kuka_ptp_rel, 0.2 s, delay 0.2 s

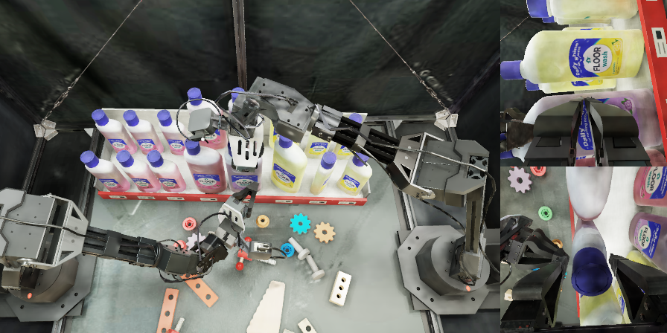R joints -26 27 -33 2 87 -21, 215 0 196, 0 16 -99, 100 -5 0, 52. L joints -2 24 26 114 63 -51, 171 -24 136, 80 -58 -14, -10 10 -99, 0. Camera -140 -20 875, 44 1 -90, -1 -100 -2

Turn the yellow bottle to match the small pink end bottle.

R: PTP_REL {A1 -0.19, A2 -0.24, A3 -4.25, A4 0.14, A5 3.24, A6 1.65}
R: GRIP(53.8)
L: PTP_REL {A1 -0.17, A2 0.80, A3 -1.47, A4 -0.47, A5 -0.18, A6 0.72}
